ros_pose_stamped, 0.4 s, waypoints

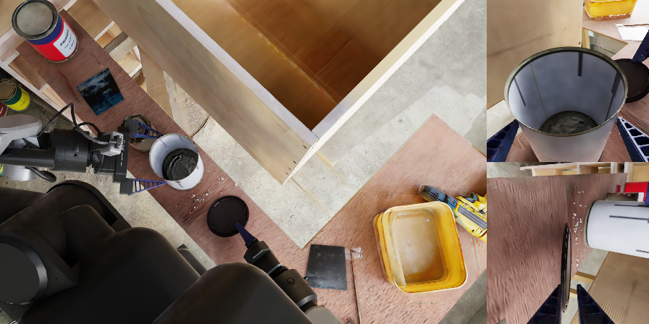R 177 82 46, 5 89 -46, 2 46 89, 17. L 160 306 104, 66 -67 -34, -71 -70 0, 99. Camera 152 42 985, 15 15 -98, 71 -70 0
right_pose: {position: {x: 0.1770, y: 0.0822, z: 0.0465}, orientation: {x: 0.022, y: 0.854, z: 0.519, w: 0.014}}
right_gripper: {position: 0.0165}
left_pose: {position: {x: 0.1599, y: 0.3058, z: 0.1038}, orientation: {x: 0.755, y: -0.318, z: 0.528, w: 0.222}}
left_gripper: {position: 0.0994}

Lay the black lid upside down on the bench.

right_pose: {position: {x: 0.1746, y: 0.0772, z: 0.0260}, orientation: {x: 0.023, y: 0.878, z: 0.479, w: 0.012}}
right_gripper: {position: 0.0188}
left_gripper: {position: 0.1034}
